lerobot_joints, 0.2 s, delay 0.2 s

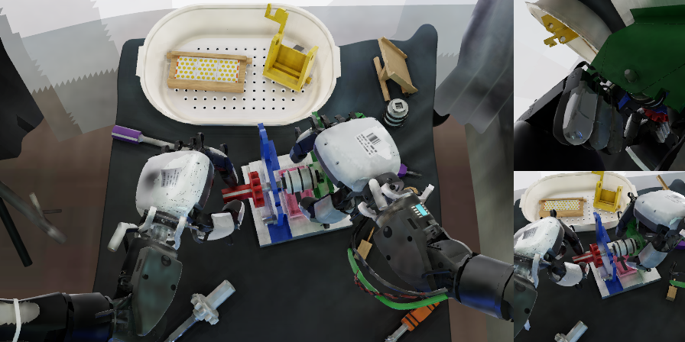R joints -37 -66 53 38 42 -87, 439 -10 82, 0 67 -74, -92 -30 -27, 48, tips 13 110 82, 16 37 87, 20 76 14, 36 76 4, 53 77 -6. L joints 45 -64 38 -59 -70 84, 411 87 81, 33 -88 -34, 94 29 16, 17, tips 43 -92 60, 38 -47 63, 22 -65 6, 36 -66 -10, 51 -64 -22. Camera 148 15 843, 36 5 -93, 8 -100 -2
{"right_j1.pos": -36.7, "right_j2.pos": -66.3, "right_j3.pos": 53.4, "right_j4.pos": 38.4, "right_j5.pos": 42.0, "right_j6.pos": -87.4, "right_grip.pos": 51, "right_thumb_x.pos": 12.6, "right_thumb_y.pos": 110.1, "right_thumb_z.pos": 81.6, "right_index_x.pos": 15.5, "right_index_y.pos": 36.7, "right_index_z.pos": 87.3, "right_middle_x.pos": 20.0, "right_middle_y.pos": 76.1, "right_middle_z.pos": 13.7, "right_ring_x.pos": 35.9, "right_ring_y.pos": 76.3, "right_ring_z.pos": 4.1, "right_little_x.pos": 52.8, "right_little_y.pos": 76.7, "right_little_z.pos": -5.9, "left_j1.pos": 45.1, "left_j2.pos": -63.8, "left_j3.pos": 37.6, "left_j4.pos": -59.4, "left_j5.pos": -70.0, "left_j6.pos": 83.9, "left_grip.pos": 18, "left_thumb_x.pos": 43.0, "left_thumb_y.pos": -91.6, "left_thumb_z.pos": 59.8, "left_index_x.pos": 37.9, "left_index_y.pos": -47.2, "left_index_z.pos": 62.6, "left_middle_x.pos": 22.1, "left_middle_y.pos": -65.3, "left_middle_z.pos": 5.9, "left_ring_x.pos": 36.0, "left_ring_y.pos": -66.0, "left_ring_z.pos": -10.0, "left_little_x.pos": 51.0, "left_little_y.pos": -64.3, "left_little_z.pos": -22.3}

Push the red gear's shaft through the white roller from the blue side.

{"right_j1.pos": -36.7, "right_j2.pos": -66.3, "right_j3.pos": 53.4, "right_j4.pos": 38.4, "right_j5.pos": 42.0, "right_j6.pos": -87.4, "right_grip.pos": 57, "right_thumb_x.pos": 12.6, "right_thumb_y.pos": 110.0, "right_thumb_z.pos": 81.6, "right_index_x.pos": 15.5, "right_index_y.pos": 36.7, "right_index_z.pos": 87.3, "right_middle_x.pos": 20.0, "right_middle_y.pos": 76.1, "right_middle_z.pos": 13.7, "right_ring_x.pos": 35.9, "right_ring_y.pos": 76.3, "right_ring_z.pos": 4.1, "right_little_x.pos": 52.8, "right_little_y.pos": 76.7, "right_little_z.pos": -5.9, "left_j1.pos": 44.4, "left_j2.pos": -64.6, "left_j3.pos": 37.9, "left_j4.pos": -60.0, "left_j5.pos": -70.1, "left_j6.pos": 84.7, "left_grip.pos": 0, "left_thumb_x.pos": 43.0, "left_thumb_y.pos": -91.7, "left_thumb_z.pos": 59.8, "left_index_x.pos": 37.9, "left_index_y.pos": -47.3, "left_index_z.pos": 62.6, "left_middle_x.pos": 22.1, "left_middle_y.pos": -65.3, "left_middle_z.pos": 5.9, "left_ring_x.pos": 36.0, "left_ring_y.pos": -66.0, "left_ring_z.pos": -10.0, "left_little_x.pos": 51.0, "left_little_y.pos": -64.3, "left_little_z.pos": -22.3}
